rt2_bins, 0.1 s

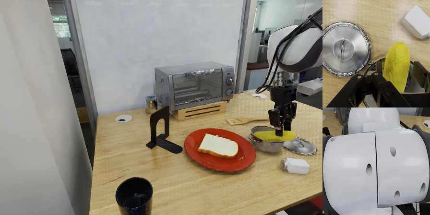R 379 -138 91, -24 6 -97, 23 97 1, 52. Camera 306 533 433, 66 -63 -41, -70 -72 -3

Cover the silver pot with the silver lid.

0 129 127 139 129 123 137 103
